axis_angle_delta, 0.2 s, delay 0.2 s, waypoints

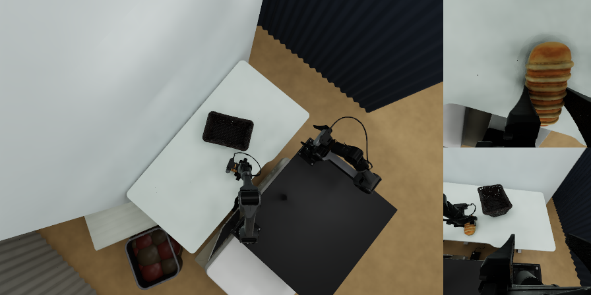R 102 -298 319, 77 -1 -64, 6 -99 8, 100. L 247 51 21, 9 3 -100, 33 -95 0, 55. Camera 305 151 1414, 9 -9 -99, -75 -66 0

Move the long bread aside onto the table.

left position: -0.4 0.0 -0.1; rotation: -0.84 0.35 -0.41 0.6; gripper: 1.4
